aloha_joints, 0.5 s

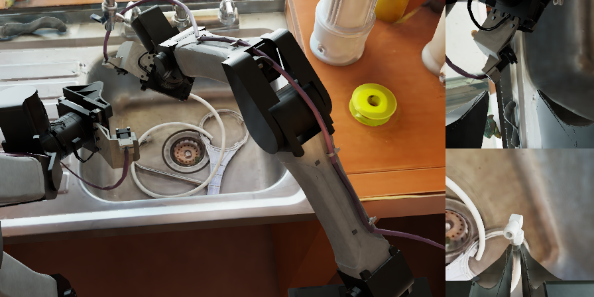R joints 33 144 109 -27 4 -39, 486 49 -83, 43 21 -88, 87 -36 34, 7. L joints 6 88 24 37 42 99, 381 180 50, 72 -60 -34, -37 8 -93, 44. Camera -117 4 701, 50 -4 -87, -8 -100 0
[0.102, 1.542, 0.417, 0.652, 0.736, 1.722, 0.51, 0.582, 2.510, 1.898, -0.463, 0.064, -0.676, 0.08]

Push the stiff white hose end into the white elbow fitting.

[0.107, 1.541, 0.414, 0.652, 0.729, 1.716, 0.51, 0.608, 2.629, 1.921, -0.341, 0.200, -0.840, 0.00]
